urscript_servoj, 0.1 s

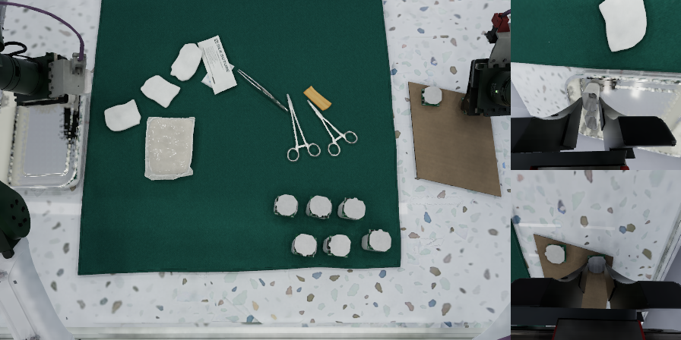R joints -14 129 97 -30 -8 -16, 497 -410 21, 49 3 -87, 5 -100 0, 34. L joints 15 147 135 -72 24 105, 521 409 44, 22 -36 -91, -97 -2 -22, 30. Camera 160 8 843, 24 2 -97, 0 -100 -2
servoj([-0.2414, 2.2558, 1.6855, -0.5191, -0.1422, -0.2709]) # right
rq_move(154) # right
servoj([0.2604, 2.5595, 2.3534, -1.2602, 0.4143, 1.8373]) # left
rq_move(165) # left

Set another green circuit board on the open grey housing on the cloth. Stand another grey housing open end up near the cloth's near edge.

servoj([-0.2392, 2.2517, 1.7097, -0.5525, -0.1394, -0.2697]) # right
rq_move(185) # right
servoj([0.2610, 2.5647, 2.3886, -1.2922, 0.4162, 1.8474]) # left
rq_move(209) # left
